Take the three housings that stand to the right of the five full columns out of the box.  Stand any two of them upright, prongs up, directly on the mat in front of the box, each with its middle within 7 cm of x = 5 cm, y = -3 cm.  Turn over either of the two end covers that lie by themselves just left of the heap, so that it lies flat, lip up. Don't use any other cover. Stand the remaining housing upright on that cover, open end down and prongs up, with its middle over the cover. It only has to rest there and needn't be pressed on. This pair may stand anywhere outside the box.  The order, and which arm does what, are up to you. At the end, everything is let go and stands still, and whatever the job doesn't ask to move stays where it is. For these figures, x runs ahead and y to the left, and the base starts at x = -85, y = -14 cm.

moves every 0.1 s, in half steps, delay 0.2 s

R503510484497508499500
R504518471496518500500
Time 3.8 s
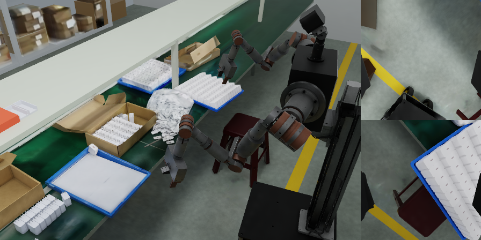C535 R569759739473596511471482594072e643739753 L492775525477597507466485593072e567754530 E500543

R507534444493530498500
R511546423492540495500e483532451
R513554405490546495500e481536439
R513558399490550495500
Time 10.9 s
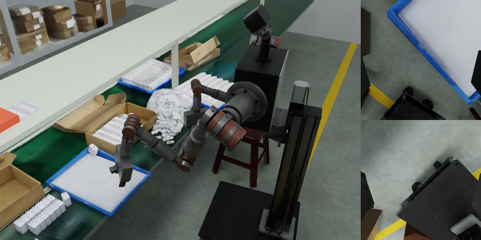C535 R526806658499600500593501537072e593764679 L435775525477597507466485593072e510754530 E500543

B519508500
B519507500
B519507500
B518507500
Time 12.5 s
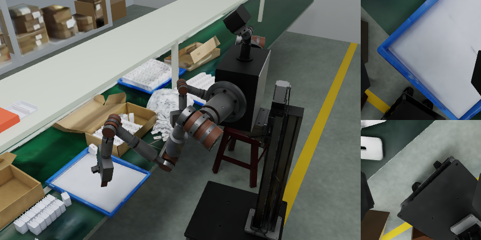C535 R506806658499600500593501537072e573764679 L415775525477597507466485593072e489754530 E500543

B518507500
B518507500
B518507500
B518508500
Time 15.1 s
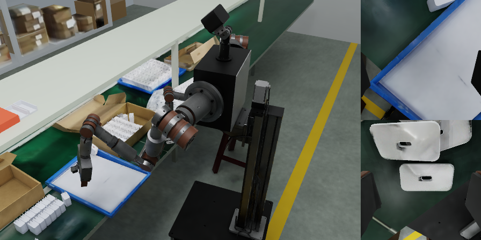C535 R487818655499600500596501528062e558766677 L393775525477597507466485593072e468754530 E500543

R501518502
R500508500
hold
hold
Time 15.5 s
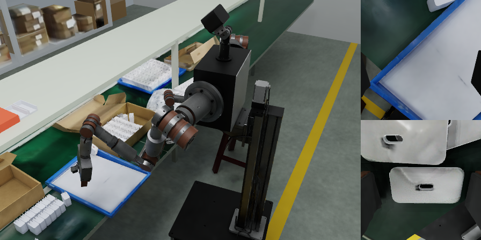C535 R487823655499600500596501528061e559766679 L393775525477597507466485593072e468754530 E500543

hold
R500500500500500500495
R500500500500500500495
R500500500500500500490
R503502503499502498490
R501500502500500500490
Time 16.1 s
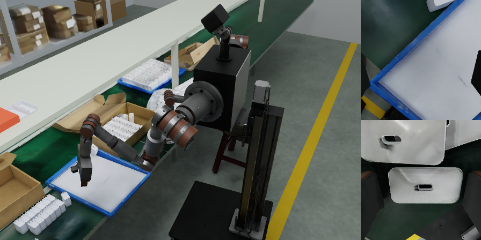C535 R487823655499600501596501528058e559766679 L393775525477597507466485593072e468754530 E500543

R503500503499500498490
R503498501500500500490
R500500500500500500495
R500500500500500500495
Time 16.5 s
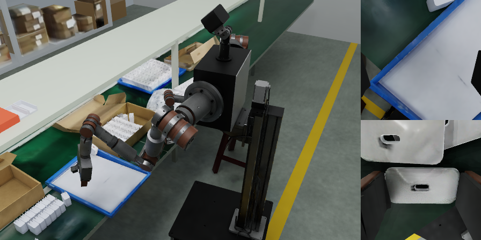C535 R487823655499600500596501528047e559766679 L393775525477597507466485593072e468754530 E500543

R498480501500500500495 L506504517506502500500
R500464500500500500505 L515508535512506498500
R491450493494504500500 L528516562524510495500
R486440486485506499500 L537520586532514494500e532510501
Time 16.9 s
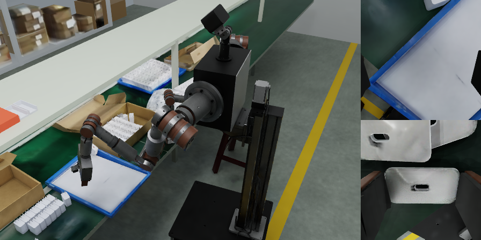C535 R489821655500600501596500528047e559766679 L394775527477597510467482593072e469754530 E500543

R472446478468512501500 L545522601536516493500e539514496
R463458471455518500500e480498503 L550524607540518491500
R463460471452520499500e480498503 L557520609541518491500
R461460472452520499500 L560514612543520490500e548514490
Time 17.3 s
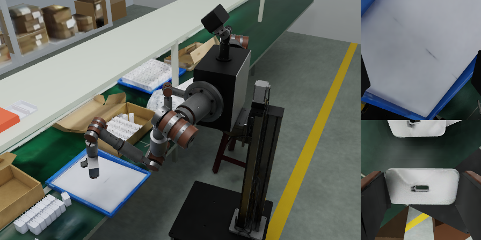C535 R484809651500598482598504521047e555765677 L402779547484592536477461589072e476756532 E500543

R462460467451518500500 L560510608543520490500e542526465
R460458468451518500500 L563508602544520492500
R462458467452520497500 L566502599546520491500
R462458467452520497500e490498497 L567498597545520489500e537518467
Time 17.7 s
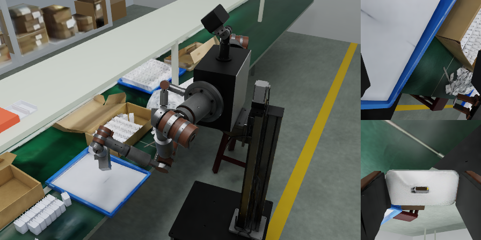C535 R476800644495585448600508504047e551764675 L415782572497574567486433573072e486759531 E500543

R461458470451520500500e495500504 L568494594545522489500e531516464
R463460471452518499500 L573492590548522490500
R463460469452518497500 L570486582548520490495
R460458468450518498500 L566484573547520489495e507510474
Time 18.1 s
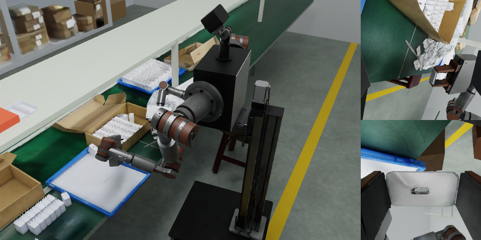C535 R467791637486560421599505487047e549764673 L429780594514545588490412547072e494762525 E500543

R461458470451520500500e503498490 L560484561543520490493e494512468
R463458469452520499500e509502496 L556488551536518493494
R470464473456516497500 L537492535526512494500
R472468476461514498500 L524492523518508495500e484508474
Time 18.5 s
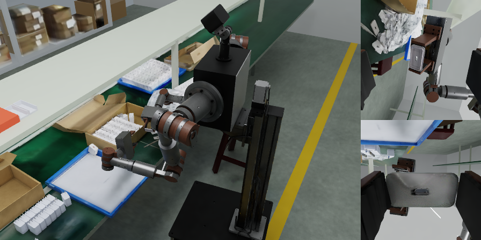C535 R458781630474526407596497472048e548762667 L443777609530511595489402516064e495763522 E500543

R478476483472510500500 L511496513508504499500e484514459
R485484489482506498500e509506514 L504502500
R493492494491504499500e513510523
Le498504488
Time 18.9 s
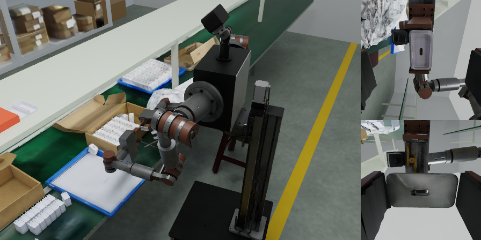C535 R453775625466503406593488466048e548761664 L448776614535500594487401505063e493764518 E500543

Le498502488
hold
hold
hold
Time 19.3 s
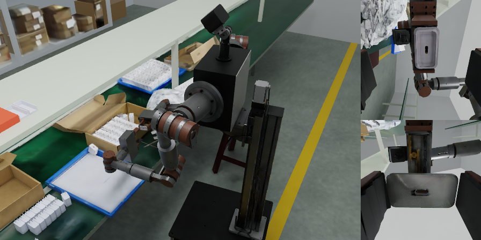C535 R453775625465501406593486465048e549762666 L448776613536500593487401505063e492765517 E500543

hold
L506496511499500498495
L510492522499500498495
L513494527500500500490e494504483
L515494528500500500490e487508473
L516498526500502500490
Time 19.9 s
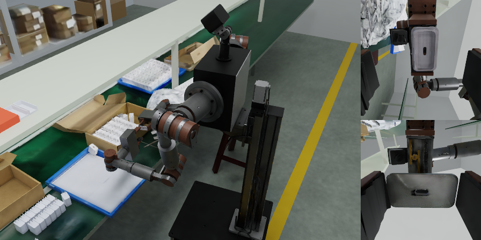C535 R453775625465501406593486465048e549762666 L449775617535500594487401505056e493765517 E500543

L510500522500502500493
L510500520e487504482
L508498521e480506471
L508502510
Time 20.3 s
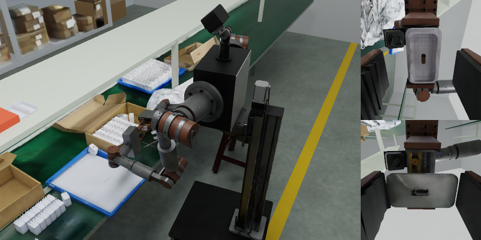C535 R453775625465501406593486465048e549762666 L451774622536500593486401505045e491766515 E500543

L503502501
L502500499500500500495
L500500500500500500495
L500500500500500500490
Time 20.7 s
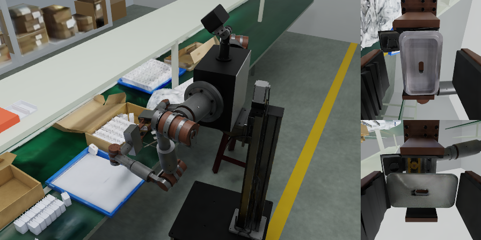C535 R453775625465501406593486465048e549762666 L452774624536500593487401505043e489766512 E500543

L500498500500500500490
L500500500500500500490
L500500500500500500490
L500500500500500500490
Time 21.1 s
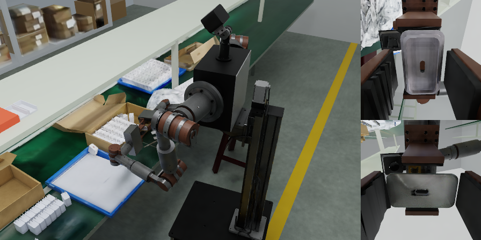C535 R453775625465501406593486465048e549762666 L452774624536500593487401505030e489766512 E500543

L500500500500500500490
L500500500500500500495
L500498500500500500495
L500500500500500500495
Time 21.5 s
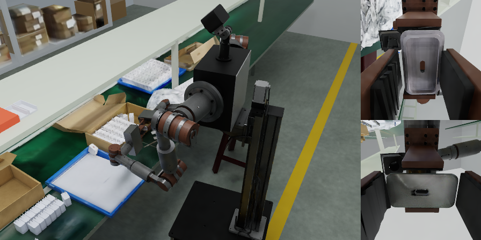C535 R453775625465501406593486465048e549762666 L452774624536500593487401505026e489766512 E500543

L500500500500500500505
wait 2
R500498500500500500515
R500500500500500500515
R500500500500500500505
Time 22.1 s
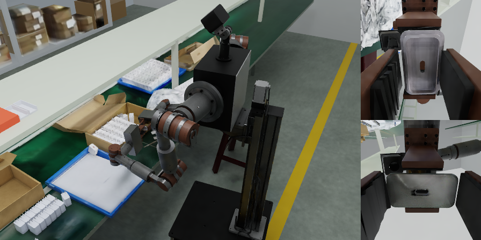C535 R453775625465501406593486465052e549762666 L452774624536500593487401505026e489766512 E500543

hold
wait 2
R506500517 L494502483
R513500534 L487502466
R515504550507496506500 L489510470492508514500e455502455
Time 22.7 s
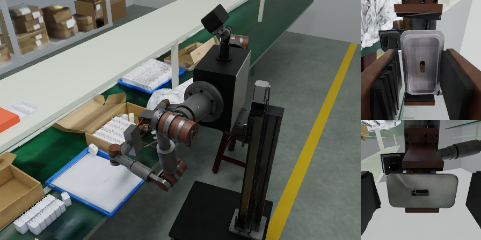C535 R453775625465500406593486465062e550762667 L452774624536500593487401505026e488766511 E500543

R515504563513494512500e504516573 L492518479487518527500e425496456
R508506559526488522500e496514585 L499524485483526534500
R502512551537482531500 L496524491480528538500
R496506546539482535500 L496524495479530540500
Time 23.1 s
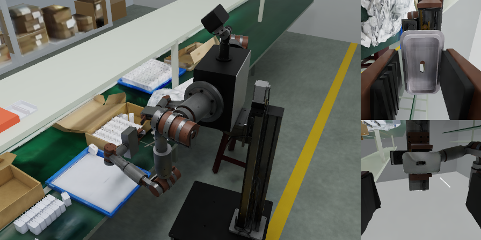C535 R456776635468505405595495468062e550765676 L450777618543511589500401512026e479766505 E500543

R494506547537484535500 L494524496479530540500
R495508544537484535500 L496524495481528539500
R495508544536482533500 L496524495481528539500
R496506546536482533500 L498524494479530540500
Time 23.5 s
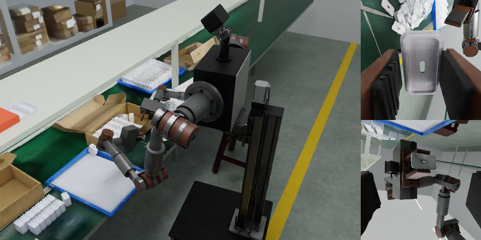C535 R456778645477525406595528484062e546764691 L450783616554539574533409524026e463761506 E500543

R496506546537484535500 L497524497481530539500
R496506546539484535500 L495524498481530539500
R496506546538482533500 L496524495481530539500
R494506547536482533500 L496530495481530539500
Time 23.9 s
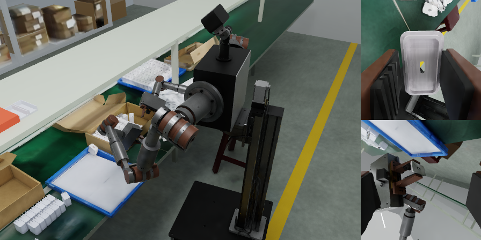C535 R455779655480545413584553508062e543763702 L450789615553566553564428526026e452754512 E500543

R494508547536482533500 L496540495479528540500
R495508553539480530500 L495546493479530540500
R493508560542480527500 L495548493481530539500
R492508563542480525500 L495548493481530539500
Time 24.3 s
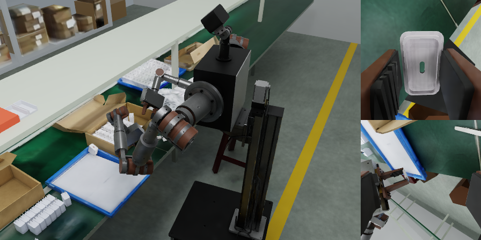C535 R454781665478563425566566536062e542761712 L448798613538587530587455519026e446749519 E500543

R492508563540478526500 L497546493480530538500
R491508561540478526500 L498544494480528538500
R491508561542480525500 L499542496481528535500
R488508558542480525495 L499546498487518522500e543514529
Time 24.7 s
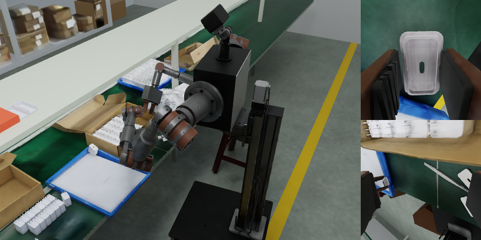C535 R452783679474579444544561566062e542757723 L447808611515598509599485503026e446745528 E500543

R484510555542478525495 L499552498493508511500e550526513
R476514554542478525500 L506544498
R468518551540478526500 L504532499
R451526546540476526500 L502524499
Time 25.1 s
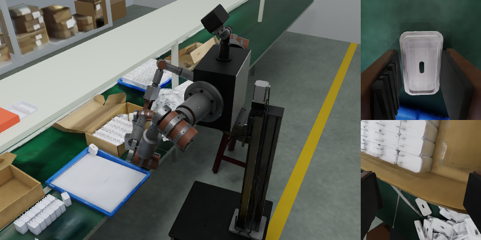C535 R449786691465587466520542588059e543754731 L446818610500600500600500491026e453747534 E500543

R435532544538476526500 L502518499e522512500
R432530535533478524500e492502490 L500508500e524512502
R436530529531482520500e490504485
R454522515523488515500
